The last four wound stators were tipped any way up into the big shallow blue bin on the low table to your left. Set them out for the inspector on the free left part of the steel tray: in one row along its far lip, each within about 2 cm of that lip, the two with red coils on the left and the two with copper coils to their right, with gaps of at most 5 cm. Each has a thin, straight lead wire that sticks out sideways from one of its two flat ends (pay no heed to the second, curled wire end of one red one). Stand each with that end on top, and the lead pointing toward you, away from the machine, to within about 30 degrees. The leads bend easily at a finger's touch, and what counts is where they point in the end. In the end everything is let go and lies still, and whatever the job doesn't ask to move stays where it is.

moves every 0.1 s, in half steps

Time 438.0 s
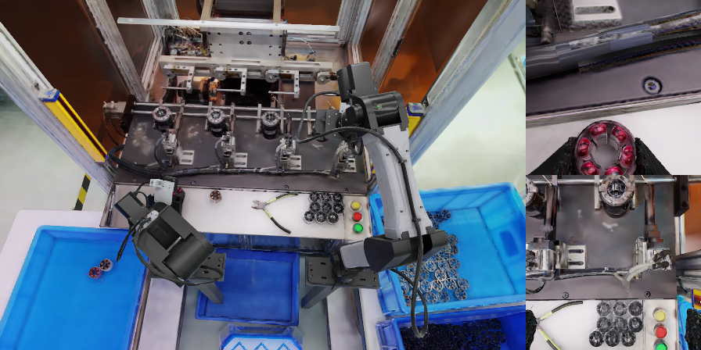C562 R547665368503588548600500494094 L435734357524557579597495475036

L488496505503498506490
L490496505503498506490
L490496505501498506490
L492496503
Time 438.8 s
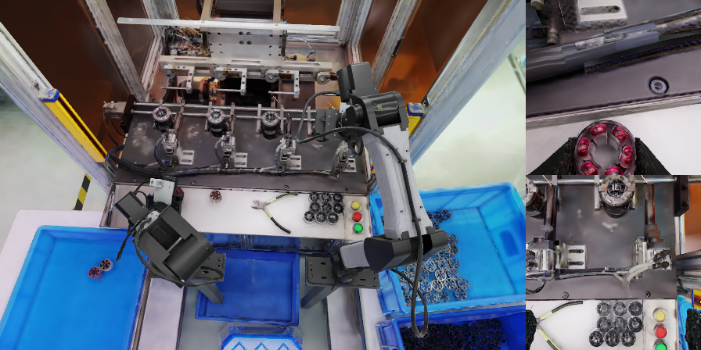C562 R547665368503588548600500494094 L434735357522557579597498475036

L498496502
hold
hold
hold
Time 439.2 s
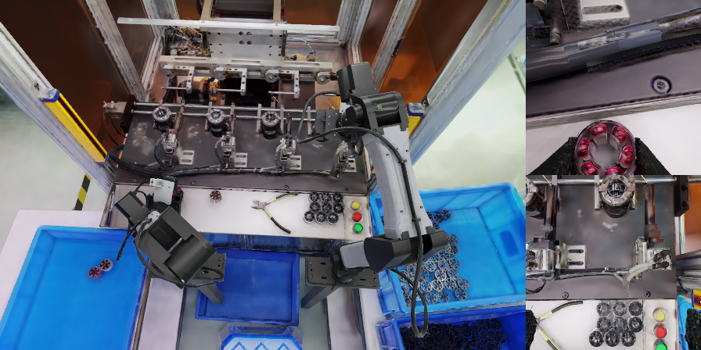C562 R547665368503588548600500494094 L434735357521557579597499476036

hold
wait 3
L500498502502500498528
L500498502502500498528
L500498502502500498519
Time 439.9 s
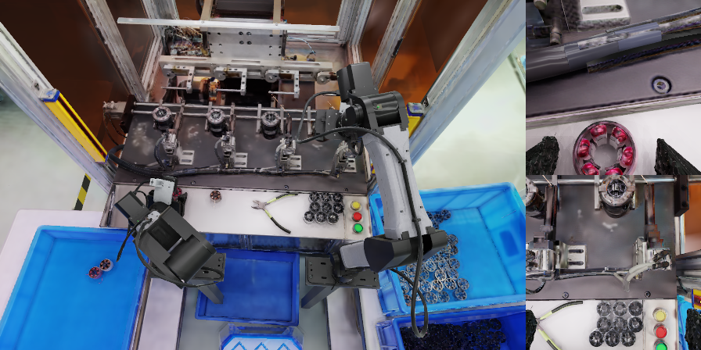C562 R547665368503588548600500494094 L434735357521557579597499476062

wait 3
L498488496
L493478493
L490460483
L490444477
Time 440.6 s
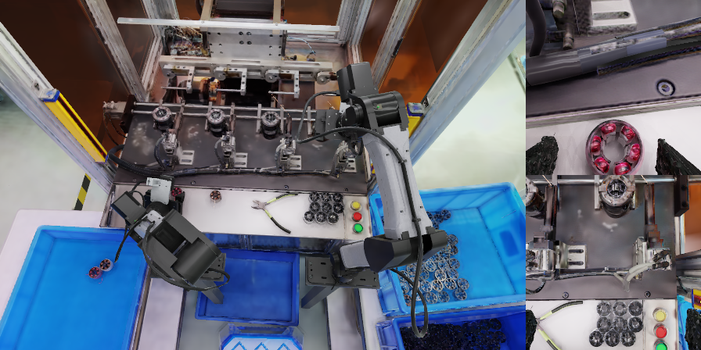C562 R547665368503588548600500494094 L431731357519557580598499478063

L487436467498502502500
L488436457492500501500
L475448450484496501500
L469460445480496504500
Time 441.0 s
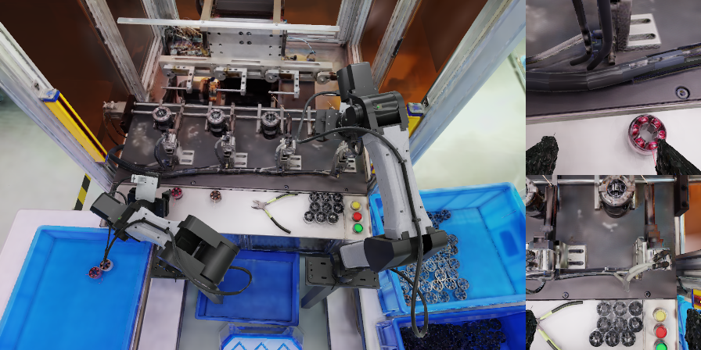C562 R547665368503588548600500494094 L423719353510559580599505484063

L465472445478496504500
L460488439472496505500
L458500434468496505500
L454506430468496507500
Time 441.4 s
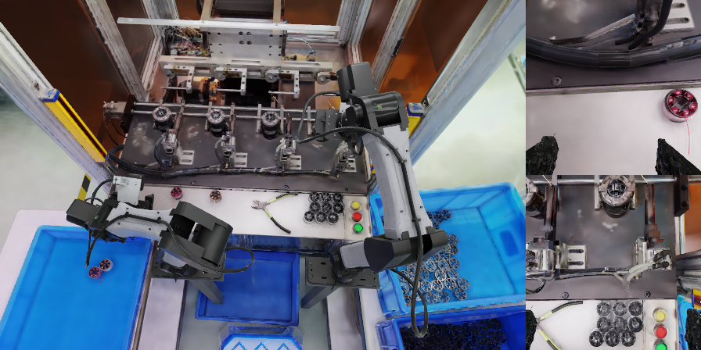C562 R547665368503588548600500494094 L414715346503566575599508489063

L453512426466498507488
L455514426466500507488
L455518426466502505493
L457524424468504503500
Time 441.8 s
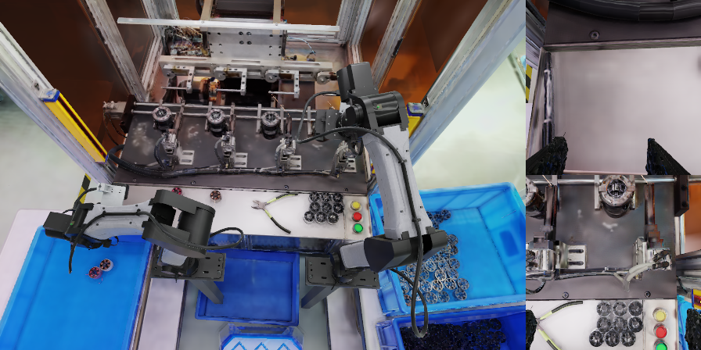C562 R547665368503588548600500494094 L401716335496576564599511493051

L457526422468504503500
L459528421468504501500
L461530423468506501500
L459532423466506501500
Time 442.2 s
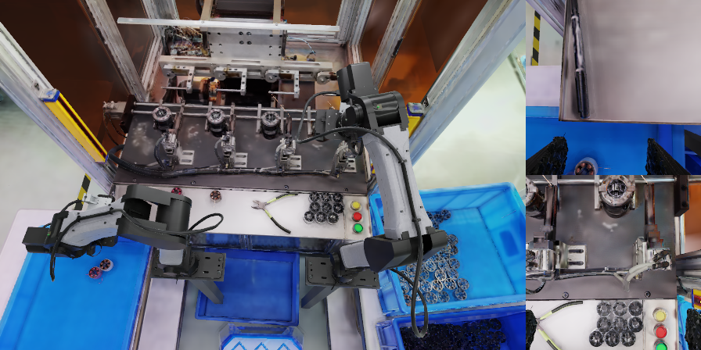C562 R547665368503588548600500494094 L392720325493584553599513493051

L461534423466506501500
L457536424466506503500
L451536422468506505500
L445538423468506507500
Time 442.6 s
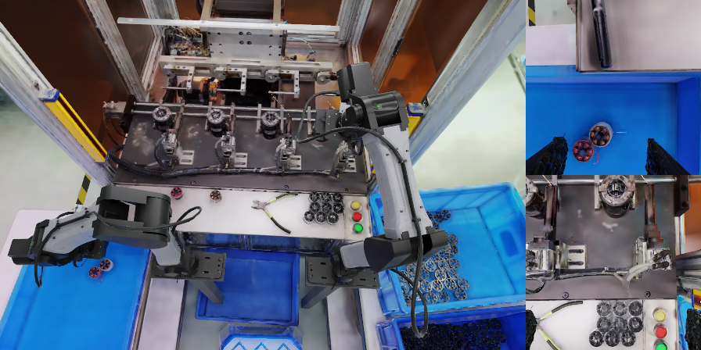C562 R547665368503588548600500494094 L384725315492591541599513491051

L441542425469508509500
L441546427467508509500
L441548427469508509500
L444556431471512509500
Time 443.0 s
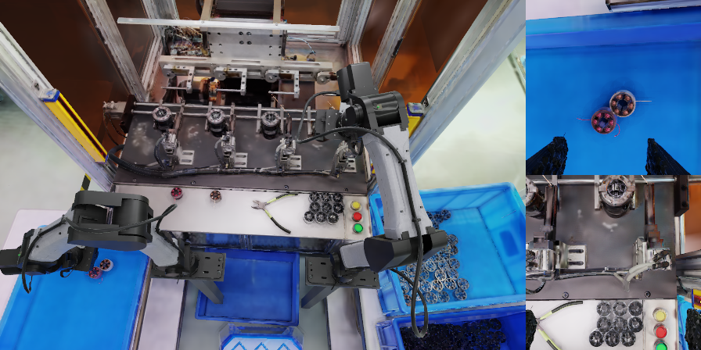C562 R547665368503588548600500494094 L376731307490594531598514488051

L448560436473514508500
L455558446476514506500
L466546455478512506500
L473540462484512503500
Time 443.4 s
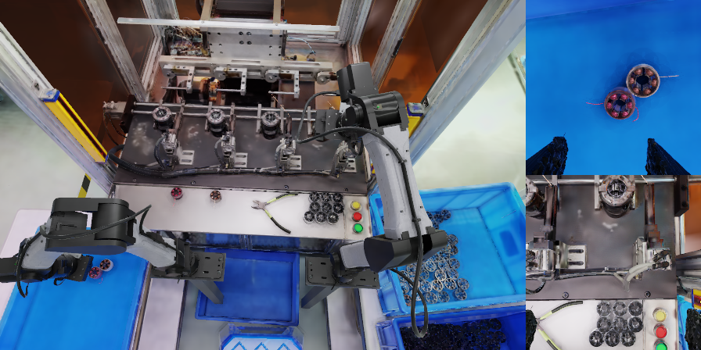C562 R547665368503588548600500494094 L369740301488597523597516481051

L483536469486512501500
L490536473490510499500
L496532476492508497500
L498528478492508497500
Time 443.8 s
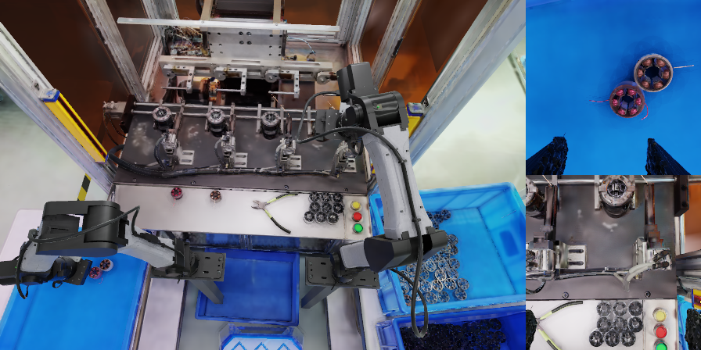C562 R547665368503588548600500494094 L367745299489597521596516478051

L498526480492508497500
L498526480492508497500
L500526480491506495500
L500522482493506495500
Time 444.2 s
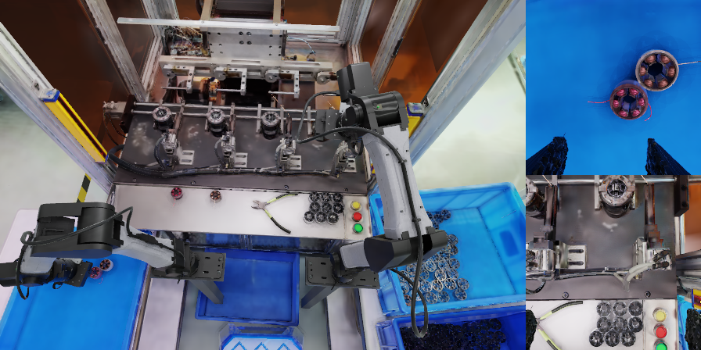C562 R547665368503588548600500494094 L366748299489597520596515476051

L505516484493506495500
L505512484494504497500
L507510483494504497500
L509510483494504497500
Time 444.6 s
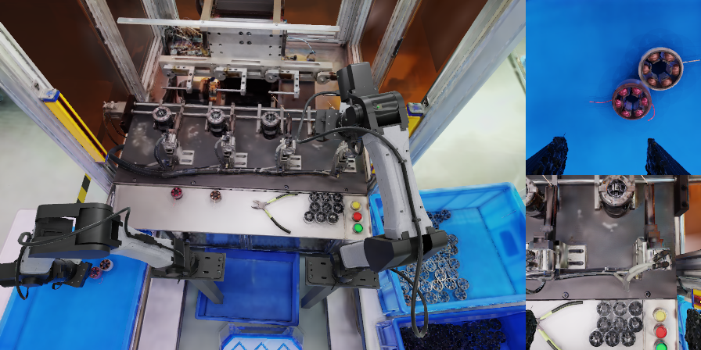C562 R547665368503588548600500494094 L365748299489597520595516475051

L509510485493504495500
L509510487495502494500
L507508491
L508502495
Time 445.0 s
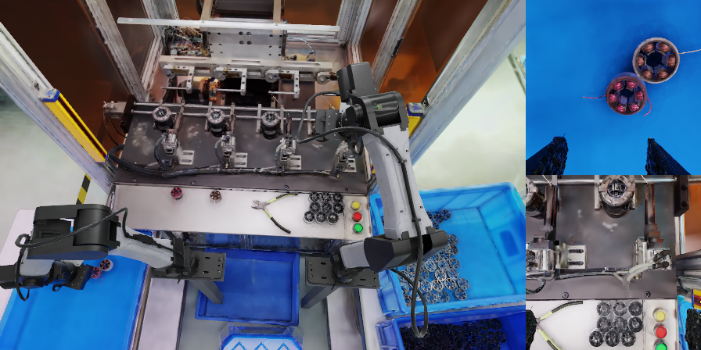C562 R547665368503588548600500494094 L366750297491598518595514473051

L506500497
L504498502
L504498502
L506498501
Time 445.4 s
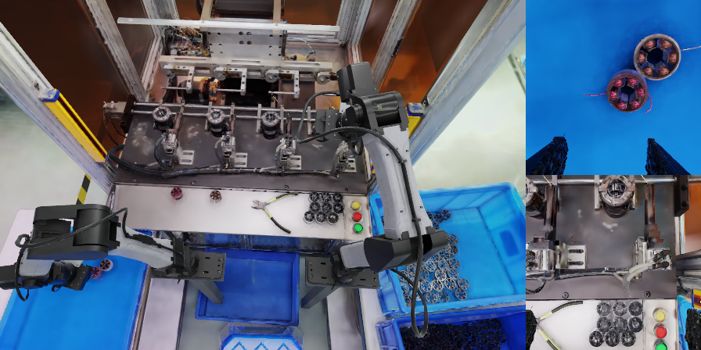C562 R547665368503588548600500494094 L366750296490598517595514473051

L506500501
L506500501
L504500502
hold
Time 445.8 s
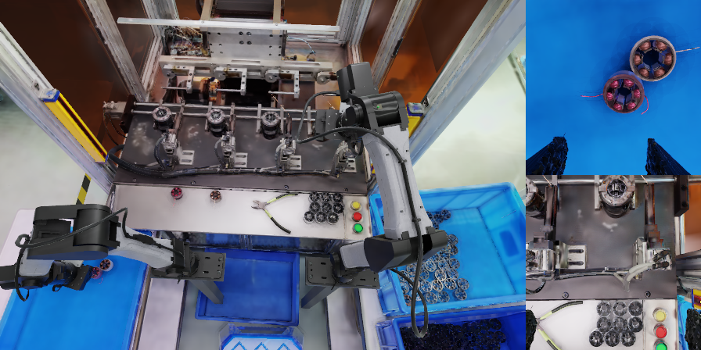C562 R547665368503588548600500494094 L366750297492598517595513473051

hold
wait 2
L503516508502502496500
L507532513503504490500
L510544517503504486500
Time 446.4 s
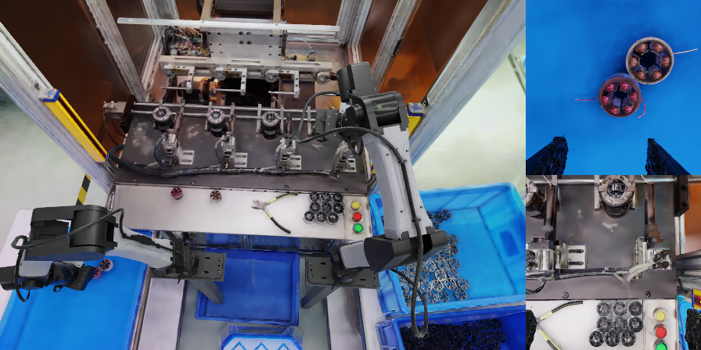C562 R547665368503588548600500494094 L367751297494598518596511473051

L510548519503506486500
L505530516501504492500
L502524518501506494500
L498524518501506494500
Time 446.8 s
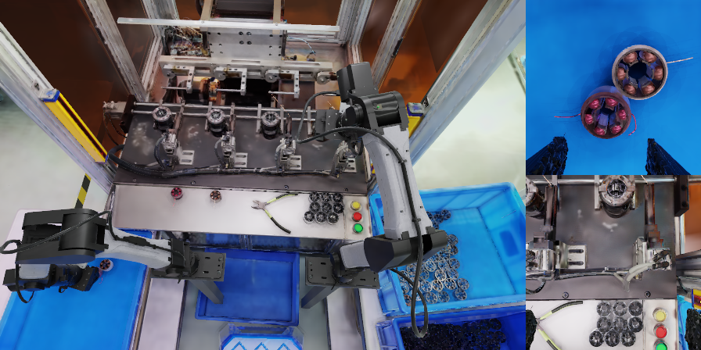C562 R547665368503588548600500494094 L368757297501598519596504472051

L497524516501506494500
L503524516501504494500
L505520516501504494500
L503520516501504494500
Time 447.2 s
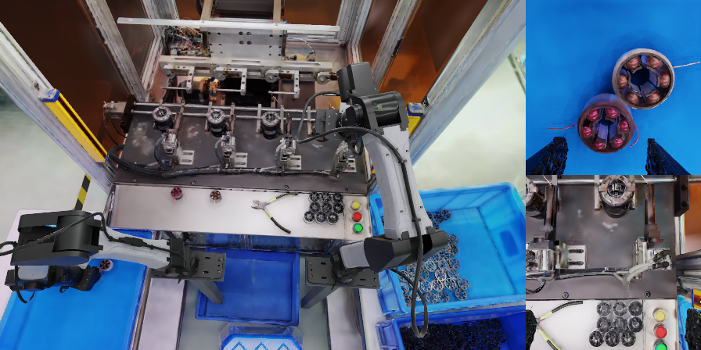C562 R547665368503588548600500494094 L368761298504598519596502472051

L503516516502504496500
L505516516502504496500
L505518516501506494500
L505518516501506494500
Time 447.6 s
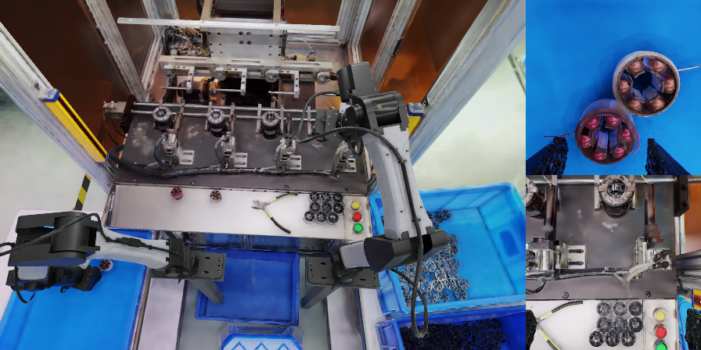C562 R547665368503588548600500494094 L368762298506598519596500471051

L505514516502504496500
L507508513
L507504513
L507506513
L507506513
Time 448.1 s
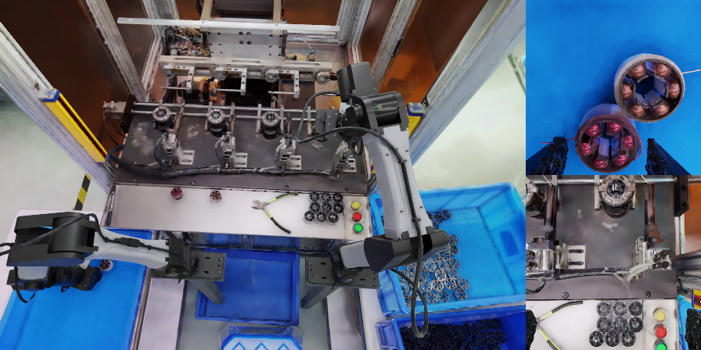C562 R547665368503588548600500494094 L368763299507598519596499471051

L507504511
L507504507
L507504505
L506504503
L506504503
L504504502
L504502502
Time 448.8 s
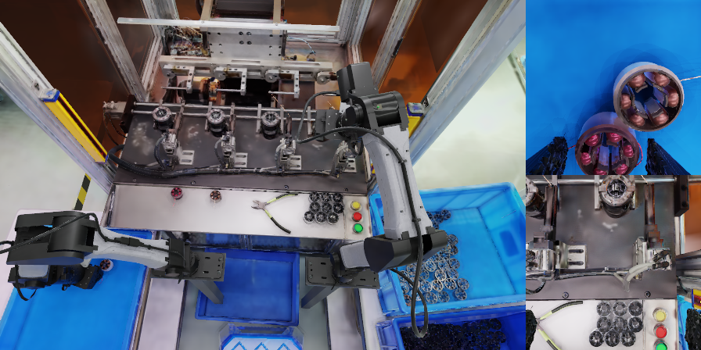C562 R547665368503588548600500494094 L369764300508598519595499469051

L504502502
hold
hold
hold
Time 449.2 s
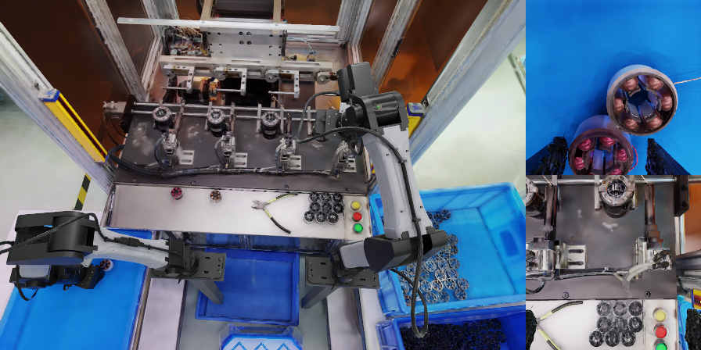C562 R547665368503588548600500494094 L369764300508598520595498469051

L496498500
L496498500
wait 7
L496500500500500500474
L498500500500500500474
L496500500500500500486
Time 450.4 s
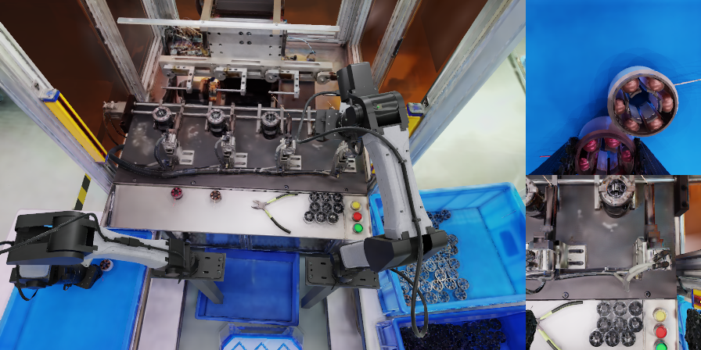C562 R547665368503588548600500494094 L369764300508598520595498469035

L498500500500500500491
L498500498500500500491
L498500500500500500490
R484504497503500510474 L490470495497498508490
R467510495506500520474 L481442490496496518490
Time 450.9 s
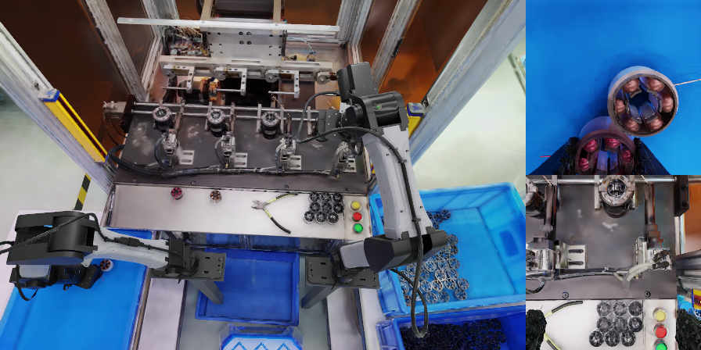C562 R547665368503588547600501493075 L369764300508598520595499469035

R469508495506502518485 L483442491497496516490
R459504494508502525500 L488420495493490517490
R451498496511502531500 L498410502491484513490
R443506493509502537500 L513398507491478507490
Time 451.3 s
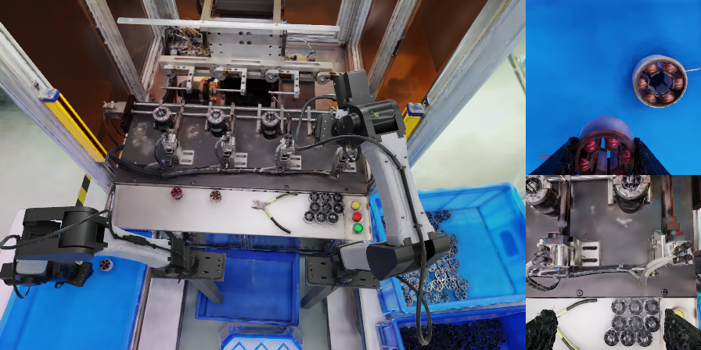C562 R543668366495587548599509493068 L365754300498598519596507473035

R451500496509502531500 L521418506490480503490
R449498497511502533500 L537424511490476495490
R446498497511502535500 L552430515487470489490
R439502493510502539500 L562422523485466485490
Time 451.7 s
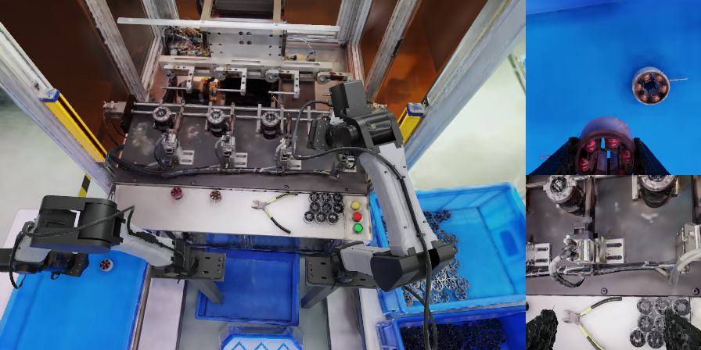C562 R538670365486585550598520493068 L367744303495598517598508480035

R449494497509502533500 L551432513487470489490
R450492500509502533500 L557438513487466487490
R448494499509500537500 L566440514487464485490
R441498493510500541500 L572432524485462485490
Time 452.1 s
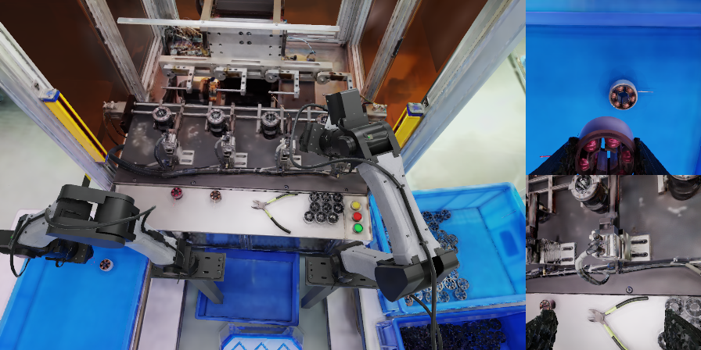C562 R531672363474581552593535493068 L374734310499599513600501494035

R451492496509500533500 L560442515487470489490
R450486499511500535500 L565448512487466487490
R450486500511500537500 L572454514485464485490
R445492495510500539500 L581448525485462485490
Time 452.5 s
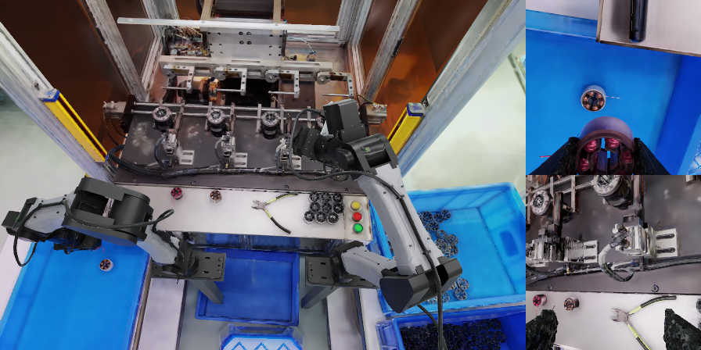C562 R525673361464576554588547493068 L382728316504599510600495507035

R454486498509500533500 L568456516487468491490
R454480500509500535500 L574462513487466489490
R454480500511500537500 L579468513487464485490
R451484496510498541500 L593468524486464483490
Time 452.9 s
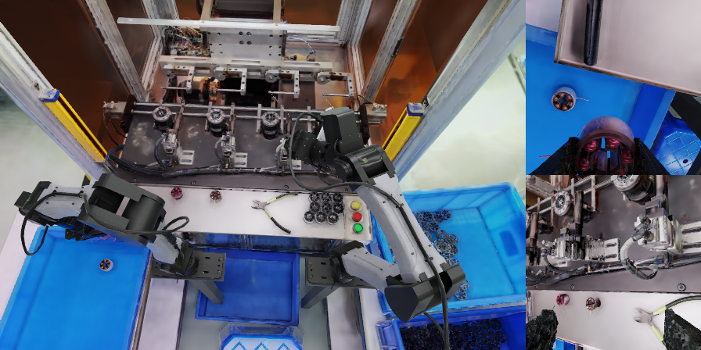C562 R520674360455570556581558493068 L390723322508599508598490519035

R458482498509498535500 L575474513489470487490
R458474500511498537500 L579476511489466487490
R456474498512498539500 L586478514489464485490
R453476494512498541500 L599476525490464483490
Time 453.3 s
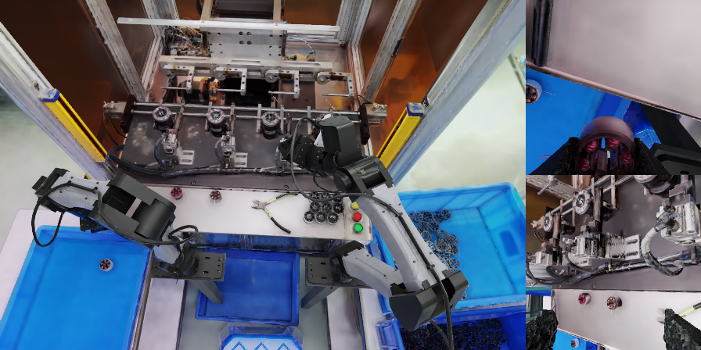C562 R516675359446562557572569494068 L400720327514599505594486531035

R462474497509498535500 L580478517493470485490
R464468497511498537500 L579480513495466484490
R464468497512498539500 L586482514492464483490
R461470491512496541500 L600480523492464481490
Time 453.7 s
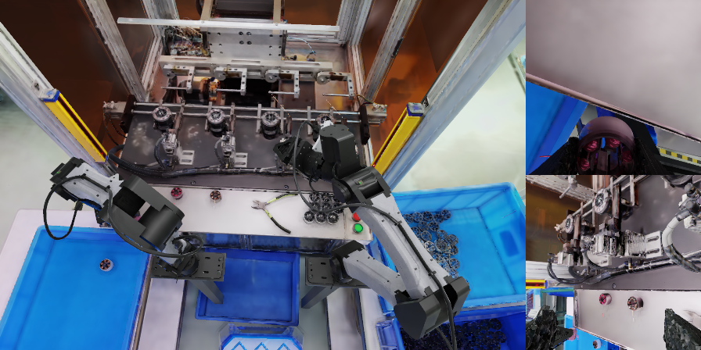C562 R512675358439553559562578495068 L411718332520598504588480543035

R467468495509496535500 L579482513495470484490
R470464497509496537500 L579480509494468482490
R469464495512496539500 L585480510492466481490
R469468489512496543500 L600478517492466479490
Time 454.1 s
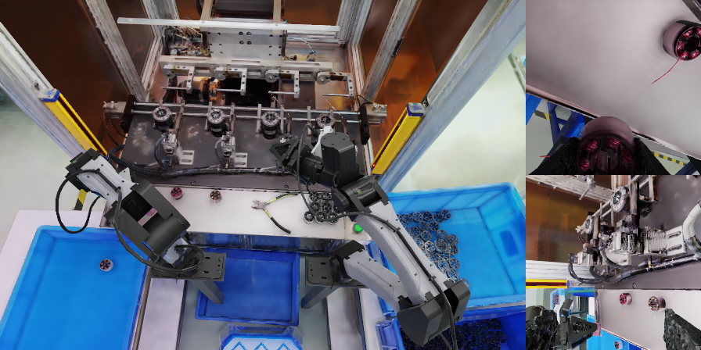C562 R509675357433543560551586495068 L421716337526596505581475552035

R469464487512494545500 L606474517492462475490
R469456489512494547500 L606472513492458475490
R471452489512494547500 L601470509492458473490
R473450486512494547500 L601466509490460473490
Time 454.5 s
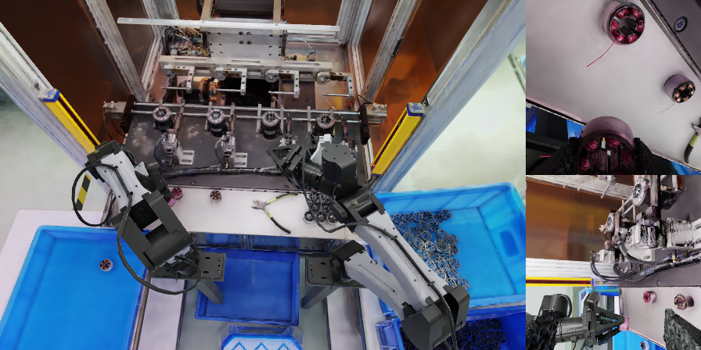C562 R506675355426530561536593497068 L435712342535593507571468563035

R476450484512494549500 L599464507489460471490
R478450484512494547500 L597462507489462471490
R482450482512494549500 L595456506489460469490
R482446482514494549500 L593450504487462469490
